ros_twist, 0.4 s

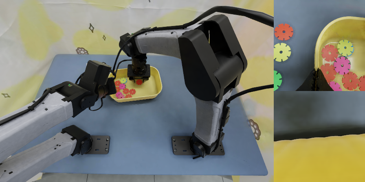R 302 8 15, -1 0 -100, 0 -100 0, 44. L 251 147 63, 61 -4 -79, 13 -98 15, 3. Camera -13 7 538, 44 2 -90, 1 -100 -2

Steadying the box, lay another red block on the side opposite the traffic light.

right_twist: {linear: {x: -0.001, y: 0.000, z: 0.001}, angular: {x: 0.00, y: 0.01, z: 0.00}}
right_gripper: {position: 0.034}
left_twist: {linear: {x: 0.000, y: 0.000, z: 0.000}, angular: {x: 0.00, y: 0.00, z: 0.00}}
left_gripper: {position: 0.000}
